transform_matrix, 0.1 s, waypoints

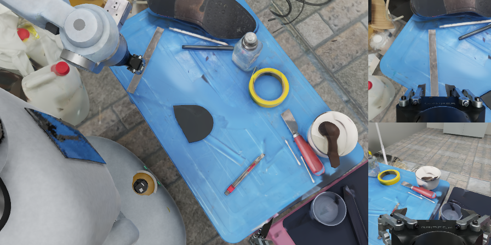R 304 -333 155, 79 21 -57, 27 -96 2, 103. L 302 181 71, 22 6 -97, 39 -92 3, 40. Camera 146 -179 972, 17 19 -97, 75 -66 0
right matrix: 0.549 0.266 0.792 0.304 0.170 -0.964 0.206 -0.333 0.818 0.021 -0.574 0.155; gripper: 0.103
left matrix: 0.894 0.389 0.224 0.302 0.385 -0.921 0.063 0.181 0.230 0.030 -0.973 0.071; gripper: 0.040

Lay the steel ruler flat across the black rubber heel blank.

left matrix: 0.891 0.419 0.174 0.298 0.414 -0.908 0.069 0.174 0.186 0.011 -0.982 0.066
